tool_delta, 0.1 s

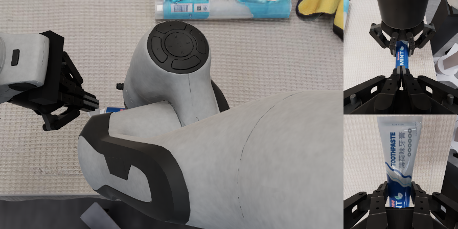R -62 745 196, -21 98 1, -5 0 -100, 35. L -139 665 202, 54 84 -1, -4 1 -100, 1. Camera 851, 0 96 26, 100 0 0

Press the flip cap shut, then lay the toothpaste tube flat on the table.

R500500500500500500465 L501501523499499500499
